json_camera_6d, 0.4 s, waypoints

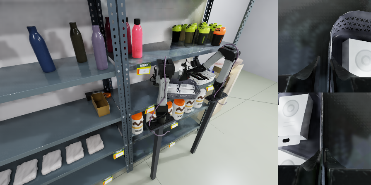R 403 -127 1289, -92 32 23, 10 -37 92, 4. L 190 -81 1231, 18 -17 97, 97 -14 -21, 16. Camera 699, 0 -82 -58
{"right": {"position": [0.403, -0.127, 1.289], "rotation": [-0.381, -0.872, -0.307, 0.102, -0.370, 0.923], "gripper": 0.004}, "left": {"position": [0.190, -0.081, 1.231], "rotation": [-0.171, -0.975, -0.144, 0.968, -0.139, -0.209], "gripper": 0.016}}

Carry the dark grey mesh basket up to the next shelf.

{"right": {"position": [0.403, -0.143, 1.272], "rotation": [-0.357, -0.872, -0.336, 0.098, -0.393, 0.914], "gripper": 0.000}, "left": {"position": [0.199, -0.100, 1.211], "rotation": [-0.166, -0.968, -0.186, 0.966, -0.121, -0.229], "gripper": 0.000}}
